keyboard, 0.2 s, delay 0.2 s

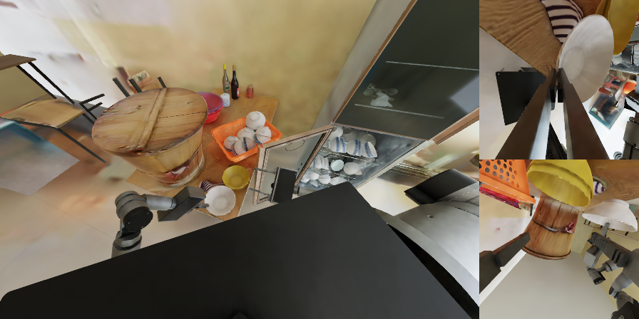R 60 554 299, -93 10 35, -31 32 -90, 92. L -161 609 194, 44 87 23, 77 -50 39, 3. Base. Head -16 54. Camera 701, -1 80 60, 100 1 0

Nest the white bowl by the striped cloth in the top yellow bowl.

L> d4 r16 w5 x3
